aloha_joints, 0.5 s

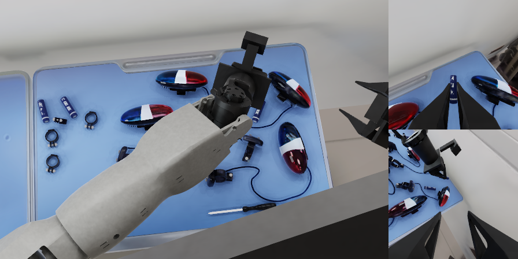R joints 45 -28 -22 126 3 -7 33, 367 -343 134, 79 39 -47, 59 -69 42, 55. L joints 33 17 -72 -95 63 36 -40, 512 -197 54, 57 -45 -69, -61 -79 1, 13. Camera 150 37 964, 29 -9 -95, -31 -95 0
[0.572, 0.301, -1.258, -1.659, 1.092, 0.637, -0.691, 0.15, 0.791, -0.497, -0.377, 2.207, 0.048, -0.123, 0.578, 0.61]

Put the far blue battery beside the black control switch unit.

[0.574, 0.320, -1.240, -1.700, 1.115, 0.667, -0.714, 0.00, 0.791, -0.497, -0.377, 2.207, 0.048, -0.123, 0.578, 0.62]
